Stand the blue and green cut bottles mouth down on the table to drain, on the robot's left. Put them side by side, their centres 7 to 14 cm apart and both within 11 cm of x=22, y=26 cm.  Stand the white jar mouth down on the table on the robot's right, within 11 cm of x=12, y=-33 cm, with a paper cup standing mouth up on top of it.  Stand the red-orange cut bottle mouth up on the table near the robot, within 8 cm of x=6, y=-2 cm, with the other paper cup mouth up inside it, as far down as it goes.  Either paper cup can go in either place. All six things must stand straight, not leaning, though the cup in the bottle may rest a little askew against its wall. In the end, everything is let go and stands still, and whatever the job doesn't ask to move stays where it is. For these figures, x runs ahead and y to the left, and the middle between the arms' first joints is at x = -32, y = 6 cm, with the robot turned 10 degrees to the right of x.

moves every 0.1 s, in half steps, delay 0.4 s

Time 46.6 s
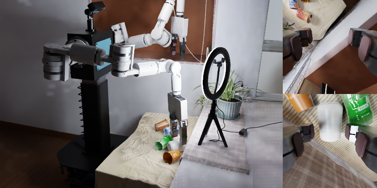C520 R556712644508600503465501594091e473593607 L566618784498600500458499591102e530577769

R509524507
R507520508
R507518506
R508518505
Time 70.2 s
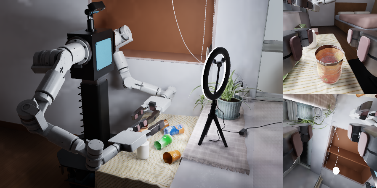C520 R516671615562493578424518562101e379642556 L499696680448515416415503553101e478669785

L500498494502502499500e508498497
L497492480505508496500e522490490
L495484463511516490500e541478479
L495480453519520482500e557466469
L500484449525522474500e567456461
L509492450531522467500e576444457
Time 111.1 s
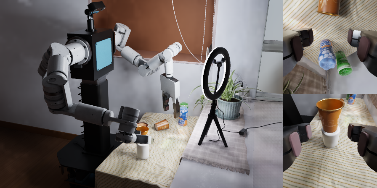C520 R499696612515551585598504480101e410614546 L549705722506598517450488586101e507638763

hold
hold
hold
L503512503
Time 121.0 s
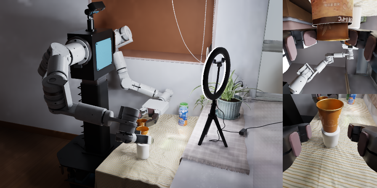C520 R499696612515551585598504481101e410614546 L498702679451516414586495450051e473671788

L500500500500500500540
L500500500500500500520
L500500500500500500518
L500500500500500500506
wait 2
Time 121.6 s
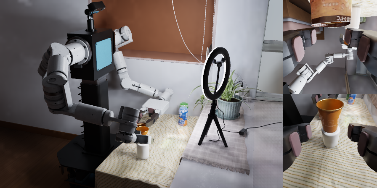C520 R499696612515551585598504481101e410614546 L499702679451516414586494450089e473671788

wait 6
L502476499e498498494
L502434499e492494484
L498428501e491494480
L497464499e494496489
L499492498
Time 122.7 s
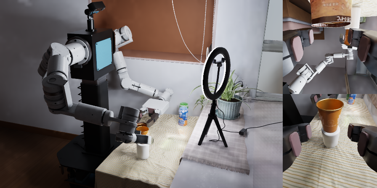C520 R499696612515551585598504481101e410614546 L499702679451516414586494450101e473671788

hold
hold
hold
hold
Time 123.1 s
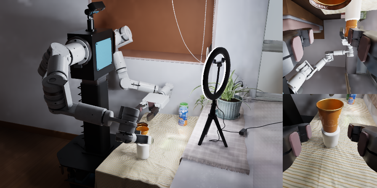C520 R499696612515551585598504481101e410614546 L499691679451517414586494450101e471670785

hold
hold
hold
hold
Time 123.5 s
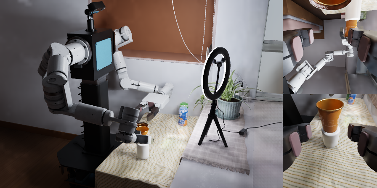C520 R499696612515551585598504481101e410614546 L499691679451517414586494450101e471670785

hold
hold
hold
hold
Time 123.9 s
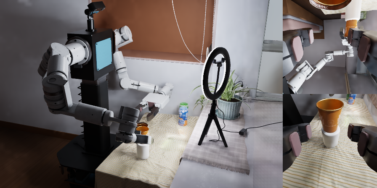C520 R499696612515551585598504481101e410614546 L499691679451517414586494450101e471670785

hold
hold
hold
hold
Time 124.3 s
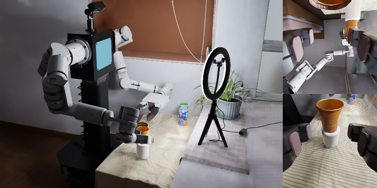C520 R499696612515551585598504481101e410614546 L499691679451517414586494450101e471670785

done
